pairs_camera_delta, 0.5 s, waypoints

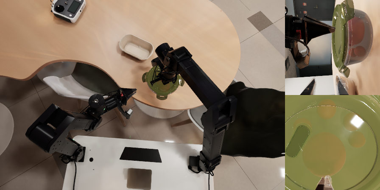R 114 -66 884, -3 30 95, 90 -40 15, 0. L -40 -18 845, 85 -44 29, -14 36 92, 24. Camera 915, 2 -30 -95

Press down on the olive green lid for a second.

R: position x=-2 y=+3 z=+22 rotation rx=+0.5 ry=-0.1 rz=+0.1 | L: position x=+1 y=+1 z=-3 rotation rx=+0.7 ry=+0.3 rz=+0.6 grip=+1
